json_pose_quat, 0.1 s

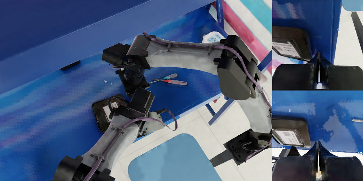R 314 -5 41, 6 14 -99, -9 -99 -14, 0. L 234 94 18, 21 -2 -98, -97 14 -21, 0. Camera 14 144 841, 37 -20 -91, -47 -88 0
{"right": {"position": [0.314, -0.005, 0.041], "rotation": [0.069, -0.996, 0.049, -0.025], "gripper": 0.000}, "left": {"position": [0.234, 0.094, 0.018], "rotation": [0.072, -0.652, 0.751, -0.075], "gripper": 0.000}}

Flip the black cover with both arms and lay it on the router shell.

{"right": {"position": [0.305, 0.000, 0.026], "rotation": [0.048, -0.996, 0.074, 0.001]}}
